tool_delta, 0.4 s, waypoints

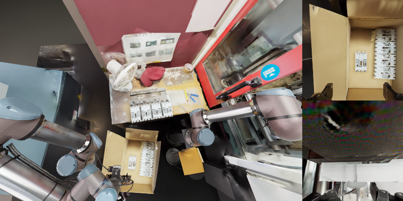R 1190 654 310, 86 16 49, 16 -99 3, 54. L -134 852 -234, 0 100 0, 100 0 -8, 88. Camera 974, 8 94 33, 100 -8 0

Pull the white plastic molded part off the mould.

R500502500500500500446 L500500500
